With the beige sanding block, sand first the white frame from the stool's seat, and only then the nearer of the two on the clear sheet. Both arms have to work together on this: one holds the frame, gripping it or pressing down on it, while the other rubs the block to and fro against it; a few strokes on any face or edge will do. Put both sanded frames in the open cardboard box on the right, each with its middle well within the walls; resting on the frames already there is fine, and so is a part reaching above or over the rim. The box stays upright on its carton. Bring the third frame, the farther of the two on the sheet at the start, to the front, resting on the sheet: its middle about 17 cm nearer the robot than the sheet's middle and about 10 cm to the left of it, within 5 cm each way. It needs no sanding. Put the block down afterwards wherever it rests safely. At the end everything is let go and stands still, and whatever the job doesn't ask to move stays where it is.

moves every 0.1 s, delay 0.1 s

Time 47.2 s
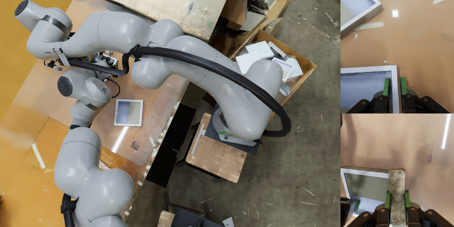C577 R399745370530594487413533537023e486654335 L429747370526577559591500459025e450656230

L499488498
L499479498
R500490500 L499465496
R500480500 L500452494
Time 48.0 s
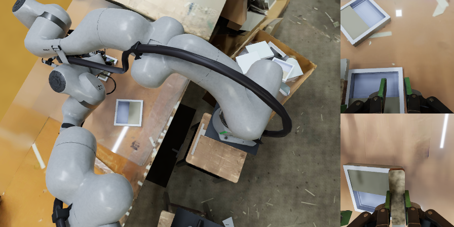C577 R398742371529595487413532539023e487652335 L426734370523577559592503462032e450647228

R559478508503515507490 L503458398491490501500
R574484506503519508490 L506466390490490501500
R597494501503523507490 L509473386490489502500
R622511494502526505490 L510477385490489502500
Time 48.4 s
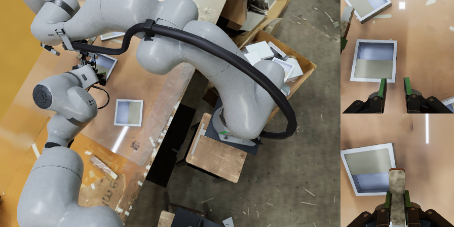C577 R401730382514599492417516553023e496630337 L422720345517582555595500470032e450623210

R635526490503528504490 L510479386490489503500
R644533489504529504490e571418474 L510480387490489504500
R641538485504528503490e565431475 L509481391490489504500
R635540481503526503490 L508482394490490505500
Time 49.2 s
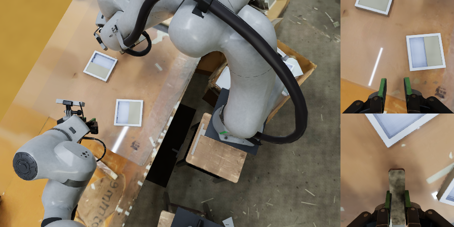C577 R448743390504600499443503582023e518603334 L420707293508587548600496491032e474592183

R510502493501504504490 L508506449489498506500
R506502496501503504490 L506511455488499507500
R505505497501503504490 L504511458488499507500
R505508497501503503490 L501506454489498506500
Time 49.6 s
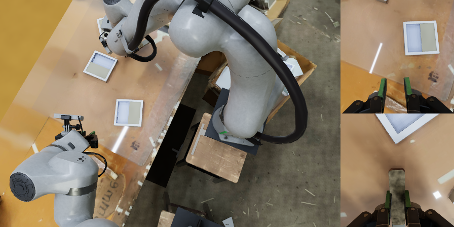C577 R451746389503600500444502583023e518603334 L422704282507589546600495495032e493586188

R505511497500503503490 L498502450491497505500
R504508498500503503490 L497497435490495505500
R503505498500503503490 L497495423489494505500
R503501499501502503490 L497492409488493504500
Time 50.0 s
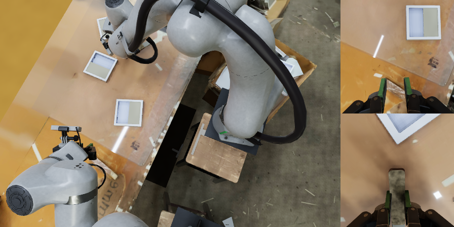C577 R452749388503600500445502583023e517604335 L420703268504592539600496500032e509586195

R502500499501502503490 L498491402488492504500
R503500499501502503515 L500491401488492503500
R503500498500502502515 L502493403487492503500
R504500498500502502515 L505496412488493502500
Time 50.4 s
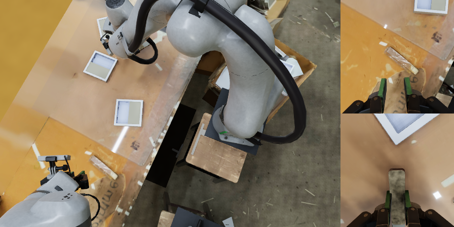C577 R451749388502600500445501584023e516604335 L417699247500594534600497508032e522588197

R504499498500501501509 L506498421488494501500
R503498499 L507501433490496501500
R503497499 L507504441490497500500
R503497499 L507506453492498500500
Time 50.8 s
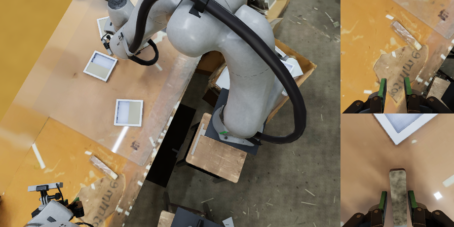C577 R452750388500600500447500585038e517604335 L416694224496596526599499517032e531591198

R502497499 L508508462492499499500
R502497500 L508510472494500499500
R500497500 L509511478494501499500
R500498500 L509511482495501499500
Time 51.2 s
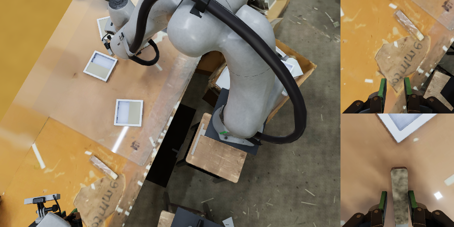C577 R452750388500600500447500585038e517604334 L416693217495597524598500520032e533591199

L509512483495502499500
L508512484495502499500
L508512484495502499500
L507510487495501499500
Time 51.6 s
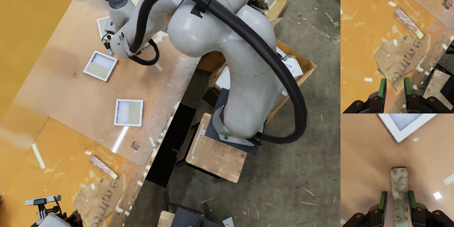C577 R452749388500600500447500585038e517603334 L417693215496597523598500519032e533592199

L505507491496501500500
L503504496
hold
hold
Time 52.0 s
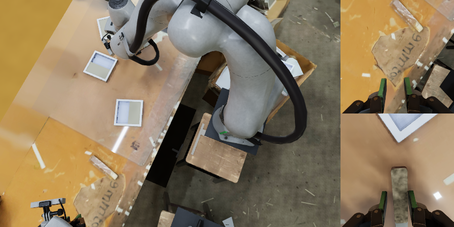C577 R452749388500600500447500585038e517603334 L419696212497598519598500518032e534593201

L499499502
L499499502
L499500502
L499500502
L499500502
L499500502
L499500502
L499500502
L499500502
L499500502
L499500502
L499499502
L498499502
L498499501
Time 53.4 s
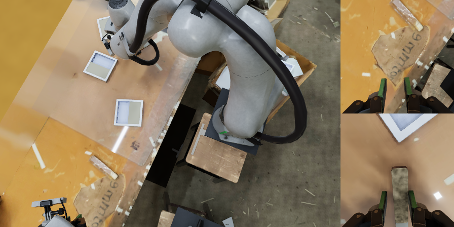C577 R452749388500600500447500585038e517603334 L419696213496598519598500518032e535593201

hold
hold
hold
hold
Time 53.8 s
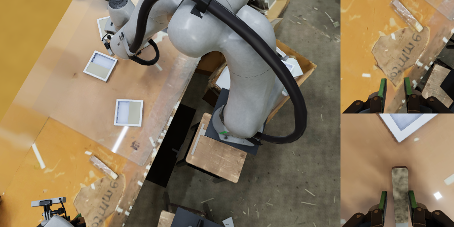C577 R452749388500600500447500585038e517603334 L419696213497598519598500518032e534593201

hold
R499491501
R499482501
R499471499500500500494
R499462498500501500494
R497461485501504500500
R496464473501508500500
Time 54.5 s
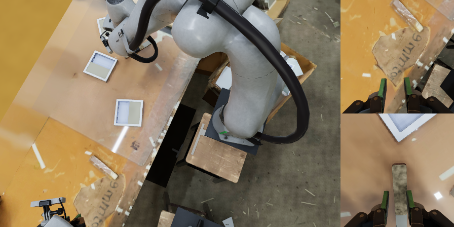C577 R452743387501600499447501585032e520600332 L419696213497598519598500518032e534593201

R495474449501515500500
R495483430501520500500
R496491416501524500500
R496496411501526500500
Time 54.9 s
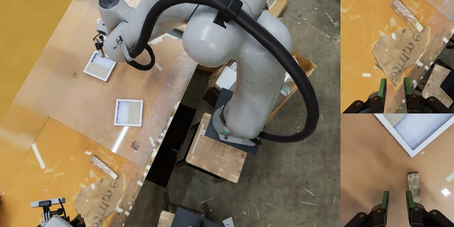C577 R449736377500600499456501590032e523596326 L419695213496598519598500518032e534593201

R495498416502525501500
R494499422503525502500
R495499433503522502500
R495499442503520502500
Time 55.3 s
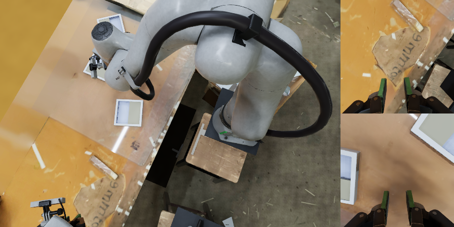C577 R447737346502600497482503598032e526592315 L419695213496598519598500518032e534593201

R496498455503517502500
R496498464503515502500
R497498476504511503500
R497498483504508503500
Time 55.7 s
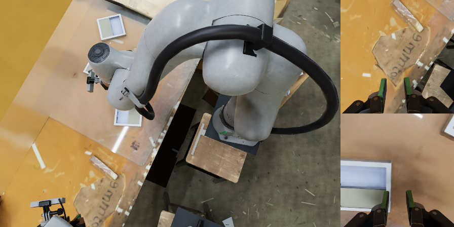C577 R446737330503600497498503600032e527591311 L419695213496598519598500518032e534593201

R498498492503505503500
R499498498503503503500
R499497501503502503500
R499497502503502502500
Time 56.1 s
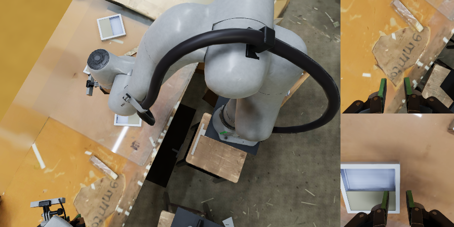C577 R446737327502600498502502600032e527591310 L419695213496598519598500518032e534593201

R499497502503502502500
R500497502503501502500
R500498501502501502500
hold
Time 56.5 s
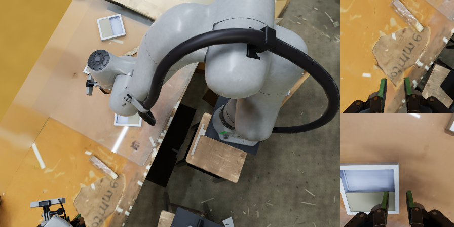C577 R445737327501600499504501600032e527591310 L419695213496598519598500518032e534593201

hold
hold
hold
hold
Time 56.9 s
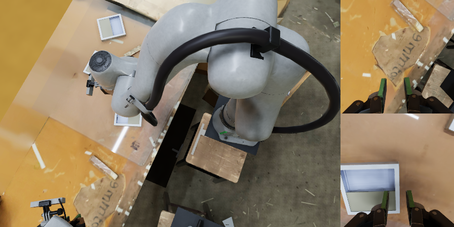C577 R446736327500600500504500600032e528590309 L419695213496598519598500518032e534593201

hold
hold
R496510499
R493520498500500500500
R493526498
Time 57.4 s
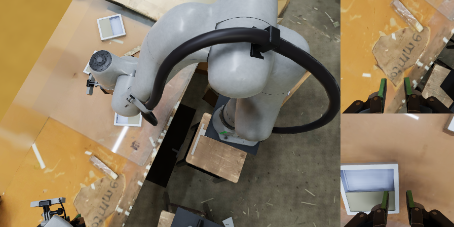C577 R446736327500600500504500600032e528590310 L419695213496598519598500518032e534593201

R494530498
R495529499
R494526500
R493522501
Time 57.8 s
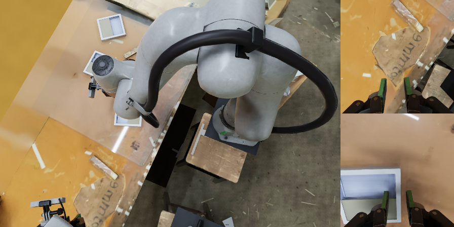C577 R445742326500600500504500600032e524593310 L418695213496598519598500518032e534593201

R493520501
R492516501
R492513501
R492511501
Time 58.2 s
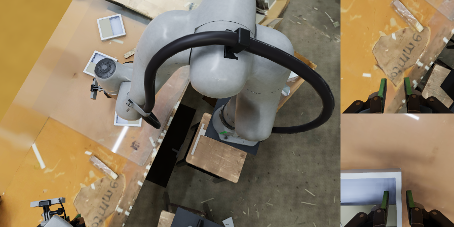C577 R446747326500600500504500600032e520595311 L418695213496598519598500518032e534593201

R492509502
R492508502500501500468
R492507502500501500468
R493507501500501500471
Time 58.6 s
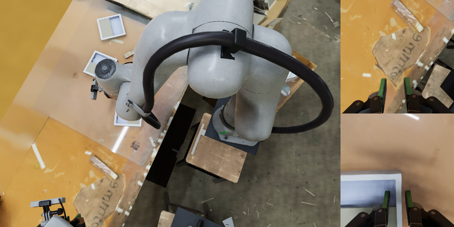C577 R446748326499600500504500600024e519595311 L418695213496598519598500518032e534593201

R493507501500501499481
R493507501500501499490
R494507501500501499491
R496507501500500499491
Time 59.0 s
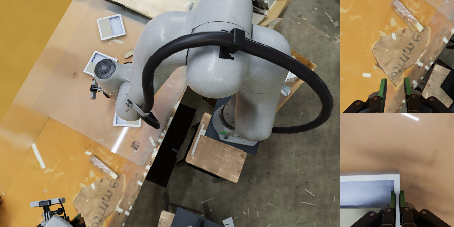C577 R445748326499600500505500600009e519595311 L418695213496598519598500518032e534593201

R498507500500500499491
R500507500
R500507500
R500507500
R500507500
R500507500
R501507500
R501507500
R501507500
R501507500
R501507500
R501507500
R501507499
R501495499
R501484499
R503472503
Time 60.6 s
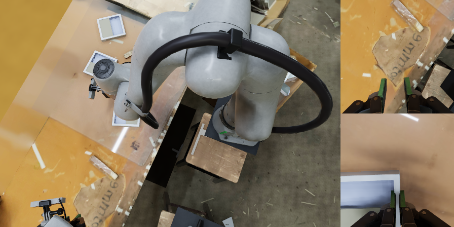C577 R443748326499600500505500600009e519595311 L419695213496598519598500518032e534593201

R505460507500502499491
R513453526500506499491
R521450542500510499491
R533455561500515499491
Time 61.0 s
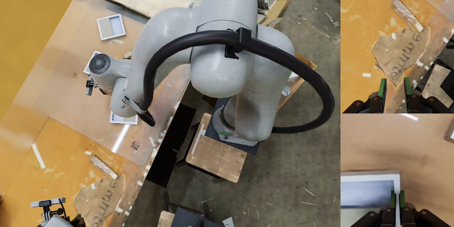C577 R442743329499600500507500600009e521594311 L419695213496598519598500518032e534593201

R542463573499518500491
R551472577499520500491
R557480575498520500491
R562485568498520500491
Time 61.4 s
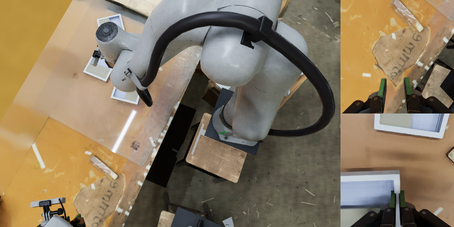C577 R451734355500600502528498596009e529591316 L419695213496598519598500518032e534593201

R565486562497519501491
R568487556497519501491
R570486552497520502491
R573486547497520502491
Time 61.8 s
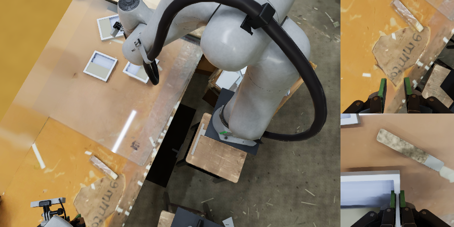C577 R468734380502600503549497587009e533590321 L419695213496598519598500518032e534593201

R575486543497520503491
R578487537497520503491
R579487533497520504491
R581487527497520504491
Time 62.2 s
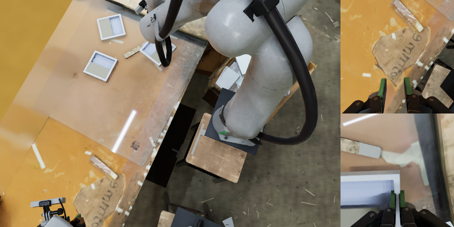C577 R491734399503600503567496574009e538590326 L419695213496598519598500518032e534593201

R582487523497520505491
R583489516497520505491
R584490511497520505491
R584492504498520505491
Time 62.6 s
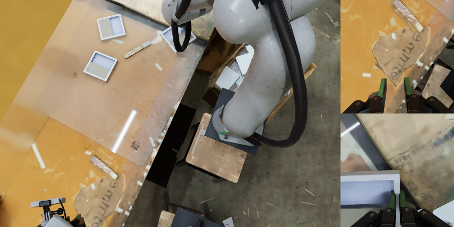C577 R514733411504600502581496559009e543590329 L419695213496598519598500518032e534593201

R584493499498520505491
R583496492499521506491
R582498488499521506491
R581501481500521506491
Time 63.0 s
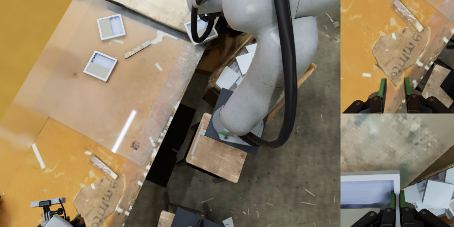C577 R546734418505600500593496536009e549589332 L419695213496598519598500518032e534593201

R580503478501520506491
R578507472502520506491
R577510468502521505491
R575514462502521504491
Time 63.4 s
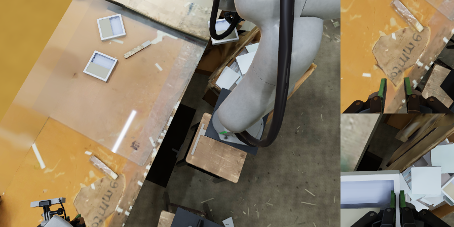C577 R574736414503600499599497513009e555589333 L419695213496598519598500518032e534593201

R573517458502521504491
R569520452502521503491
R567522447502521503491
R563524441502521502491
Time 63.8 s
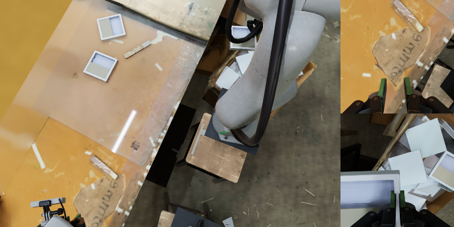C577 R599742403501600499599499489009e560591337 L419695213496598519598500518032e534593201

R559526438502521502491
R553528434502521502491
R548529431502521501491
R542530428502522501491
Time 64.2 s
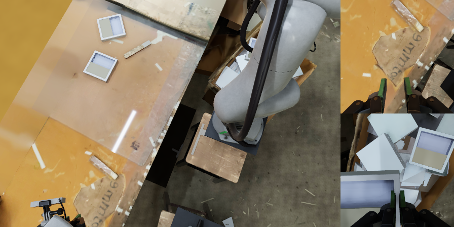C577 R621750385500600499594500466009e566594343 L419695213496598519598500518032e534593201

R538530425502522501491
R531535427502521501491
R526539430502520500491
R518549445502516500491
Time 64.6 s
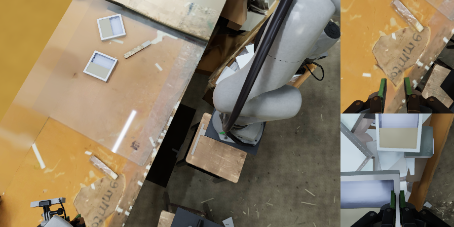C577 R634760362499600499583500444009e578600349 L419695213496598519598500518032e534593201

R513559459501512500491
R508563477501507500491e562551517
R506565490500503499491e555556519
R505557498
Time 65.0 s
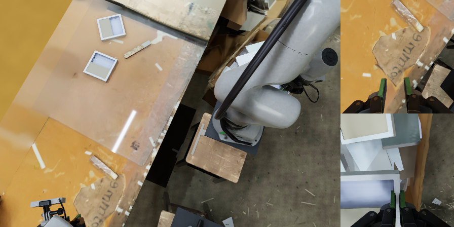C577 R638777348498600500574501433009e594612355 L419695213496598519598500518032e534593201

R505548502
R506533504
R506521504
R506508504
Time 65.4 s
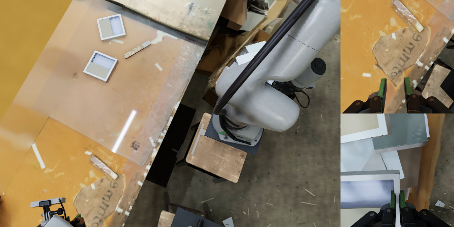C577 R638793347497600499574502432009e604626361 L419695213496598519598500518032e534593201

R506499504502499498491
R505494503502500498491
R504491503502500498491
R504490503
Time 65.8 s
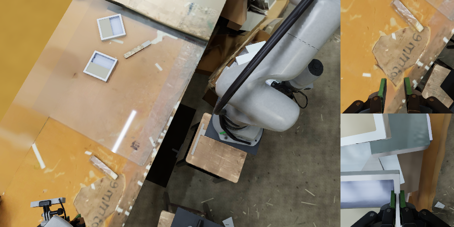C577 R638796348497600499574501433009e605630362 L419695213496598519598500518032e534593201

R503490502
R503490502
R502491502
R500492503
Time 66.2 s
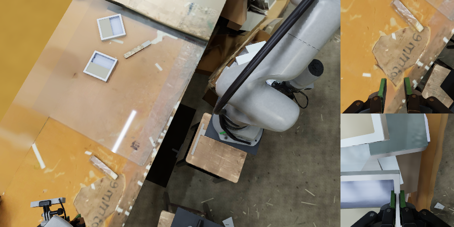C577 R639795348498600499574501433009e605629362 L419695213496598519598500518032e534593201

R498494502
R496496500
R495498498
R496499498
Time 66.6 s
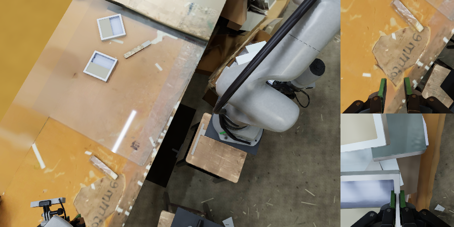C577 R640794349499600501574501433009e605628361 L419695213496598519598500518032e534593201

R498500498
hold
hold
hold
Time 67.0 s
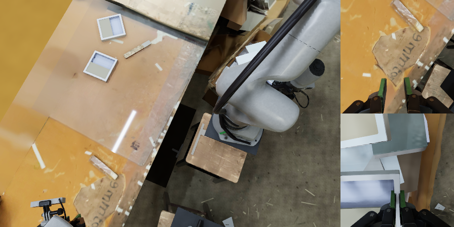C577 R639793348499600500574501433009e605627361 L419695213496598519598500518032e534593201

hold
R501504500
R501506500
R501508500
R501511500
R501514500
R501516500
R502519501
R502521502
